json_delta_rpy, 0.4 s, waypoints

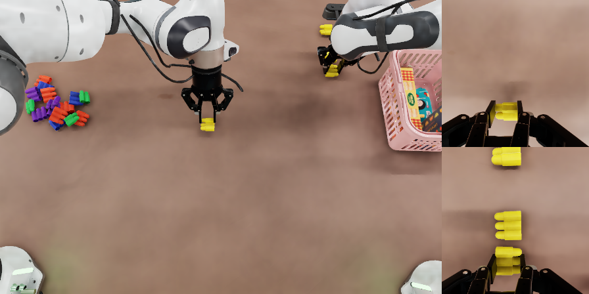R 626 -324 18, -1 1 -100, 3 -100 -1, 36. L 436 50 40, -41 -1 -91, 1 -100 1, 36. Camera -2 0 892, 38 1 -93, 3 -100 0

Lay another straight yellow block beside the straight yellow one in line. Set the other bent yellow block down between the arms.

{"right": {"position": {"x": 3.3, "y": -2.4, "z": -1.8}, "rotation": {"roll": -0.9, "pitch": -0.4, "yaw": 0.1}, "grip": 0.00}, "left": {"position": {"x": 10.7, "y": -0.9, "z": -14.3}, "rotation": {"roll": 0.3, "pitch": -0.9, "yaw": 1.5}, "grip": 0.00}}
